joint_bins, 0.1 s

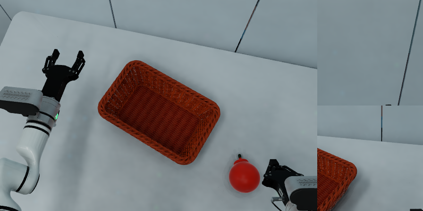R joints -5 74 -130 -123 1 39 56, 337 -245 178, 70 20 -69, 21 -98 -7, 0. L joints 1 -126 84 71 28 12 -45, 509 305 198, 98 0 -18, 3 -99 17, 62. Camera 160 -5 951, 33 7 -94, 20 -98 0

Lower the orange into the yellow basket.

133 120 121 126 136 129 123 0 123 151 155 143 112 97 113 255
